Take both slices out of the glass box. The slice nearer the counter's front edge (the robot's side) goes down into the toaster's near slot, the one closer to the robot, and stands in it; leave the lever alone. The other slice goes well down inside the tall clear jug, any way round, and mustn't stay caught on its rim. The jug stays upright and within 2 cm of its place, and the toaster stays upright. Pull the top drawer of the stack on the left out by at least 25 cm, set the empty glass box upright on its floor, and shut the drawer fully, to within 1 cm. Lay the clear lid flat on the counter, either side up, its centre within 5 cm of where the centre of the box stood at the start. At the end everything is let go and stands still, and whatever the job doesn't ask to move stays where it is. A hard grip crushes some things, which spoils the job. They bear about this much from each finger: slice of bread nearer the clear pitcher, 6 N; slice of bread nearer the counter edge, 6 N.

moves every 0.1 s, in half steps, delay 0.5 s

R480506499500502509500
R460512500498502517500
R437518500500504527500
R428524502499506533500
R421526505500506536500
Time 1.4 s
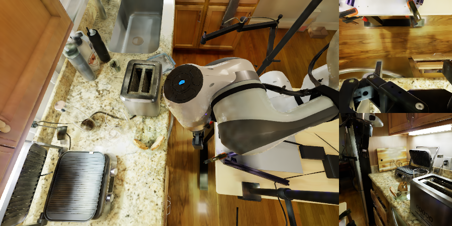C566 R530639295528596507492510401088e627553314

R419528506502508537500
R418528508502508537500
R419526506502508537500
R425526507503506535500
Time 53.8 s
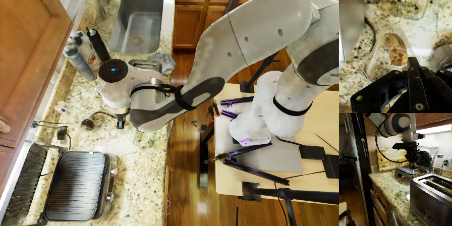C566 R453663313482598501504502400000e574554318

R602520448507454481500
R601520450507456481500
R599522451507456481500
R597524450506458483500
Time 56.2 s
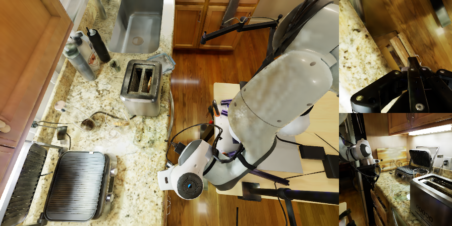C566 R511703266494598520583516446000e576554305

R516570423499478529500
R506566418501476534500
R498562416501474538500
R487554419502474541500
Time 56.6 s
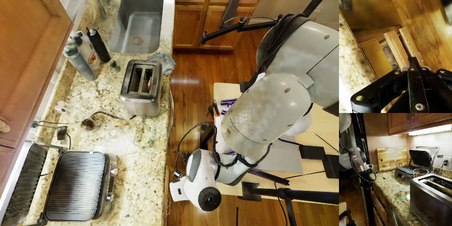C566 R517713258484596522585525453000e569558299

R481546423503474544500
R475538425503474544500
R473534428502472546500
R473532428502472546500
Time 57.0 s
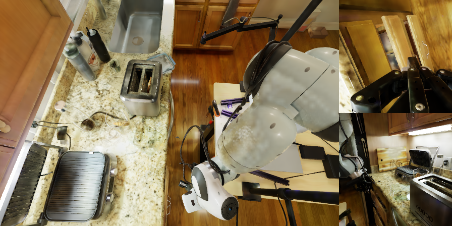C566 R519723248466592519585539464000e564565289

R476534432503472544500
R486526453503482530500
R488526456502482528500
R488522462503484526500
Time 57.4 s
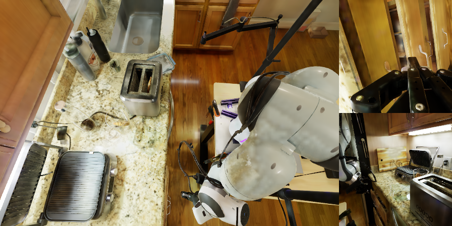C566 R516729237443581514578558477000e563572277

R487518464503484526500
R495516475503488517500
R497514479502490514500
R497512483502492514500
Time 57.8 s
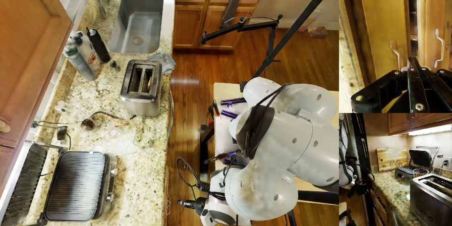C566 R513733228426567506566574487000e564580268

R497510483502492514500
R499512484503492513500
R501512485503492513500
R500512487503492513500
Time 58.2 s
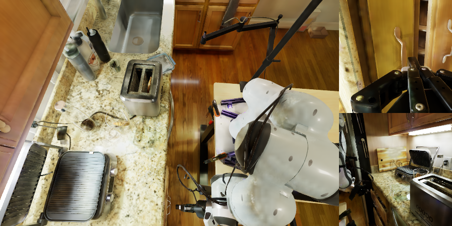C566 R510735223418558500557581492000e564586262

R502510487501492512500
R504508493501496507500
R505506498
R505504503
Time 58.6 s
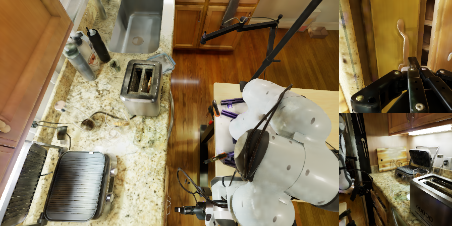C566 R509736220414552497552585495000e565589259

R506502505
R508502506
R508502506
R506500505
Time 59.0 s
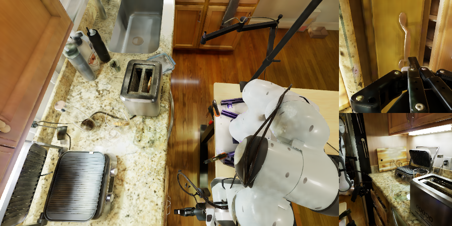C566 R508737217412547494547588497000e566592256

R506500505
R504498506
R504498506
R501498507
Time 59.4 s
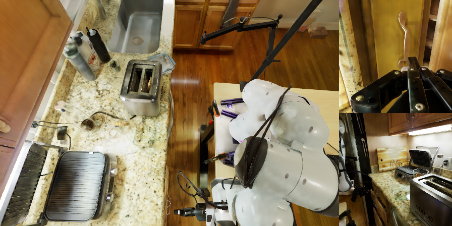C566 R508737217412547494547588497000e566593256

R502496505
R501496503
R501496503
R500496500
R500496500
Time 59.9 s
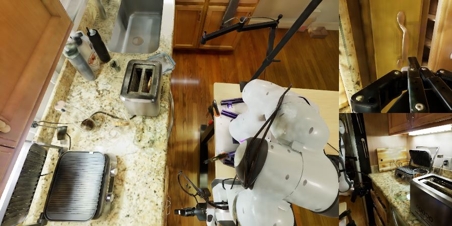C566 R508738217412547493547588497000e566593256

R500496500
R500496500
R501496498
hold
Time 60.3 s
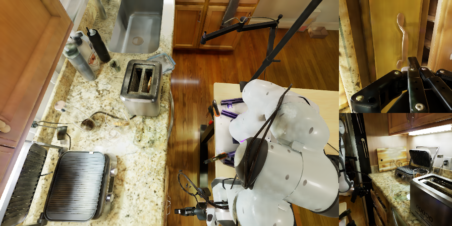C566 R508738218412547494547588497000e566593256

hold
hold
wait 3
R482510500501498498527
R464520500500498500527
